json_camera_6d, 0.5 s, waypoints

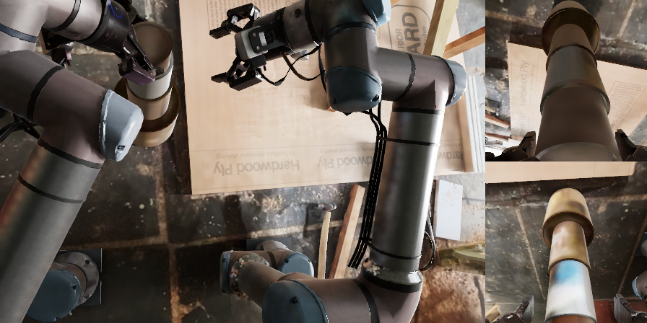R -58 -204 669, -82 10 56, 3 99 -14, 87. L -165 -207 623, 31 -3 95, -29 -96 6, 88. Camera 1118, 27 -14 -95
{"right": {"position": [-0.058, -0.204, 0.669], "rotation": [0.569, 0.094, 0.817, 0.033, 0.990, -0.137], "gripper": 0.087}, "left": {"position": [-0.165, -0.207, 0.623], "rotation": [-0.907, 0.291, 0.305, -0.287, -0.956, 0.061], "gripper": 0.088}}

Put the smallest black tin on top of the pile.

{"right": {"position": [-0.058, -0.204, 0.669], "rotation": [0.569, 0.094, 0.817, 0.032, 0.990, -0.137], "gripper": 0.088}, "left": {"position": [-0.196, -0.210, 0.552], "rotation": [-0.907, 0.292, 0.304, -0.287, -0.956, 0.063], "gripper": 0.088}}
